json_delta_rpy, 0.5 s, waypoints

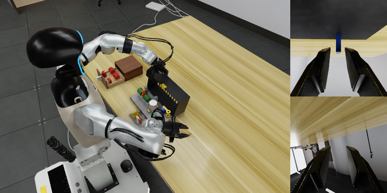R 325 -234 120, 81 -33 -48, 47 86 21, 27. L 432 82 149, 59 3 -80, -6 100 -1, 23. Camera -16 -480 790, 33 56 -76, 86 -51 0

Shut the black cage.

{"right": {"rotation": {"roll": 0.0, "pitch": 0.0, "yaw": 0.1}}, "left": {"position": {"x": 14.0, "y": 3.4, "z": -17.8}, "rotation": {"roll": 0.3, "pitch": 0.0, "yaw": -0.1}, "grip": 0.27}}
